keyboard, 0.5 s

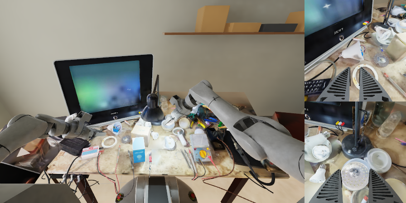R 117 562 688, -34 85 41, 79 2 61, 80. L -321 564 576, 34 72 60, 87 -1 -49, 27. Base. Camera 642, 0 50 86, 100 0 0

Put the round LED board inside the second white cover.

R> a4 f13 w6 k1 l1 x6
